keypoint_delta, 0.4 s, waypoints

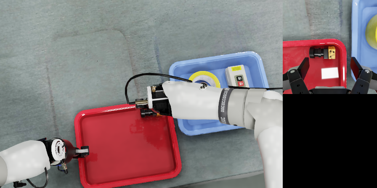R 53 1063 257, -1 99 14, 99 0 10, 81. L -197 1131 108, 26 97 3, 96 -26 10, 18. Camera 1159, 0 96 26, 100 0 0

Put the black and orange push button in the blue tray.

R480551493492500497507501500 L500500500483505499517496502
